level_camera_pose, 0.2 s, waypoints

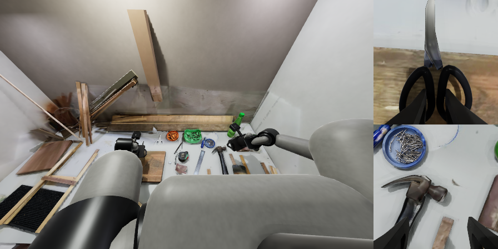R 280 552 369, -22 86 46, 90 0 43, 56. L -292 600 333, -1 92 39, 100 -1 6, 18. Base. Camera 677, 0 72 70, 100 0 0
R570638342478586546590500543056 L427650333499592539600499506018 B500500500

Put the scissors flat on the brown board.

R570638343479586546590499543057 L418649326500592538600499503000
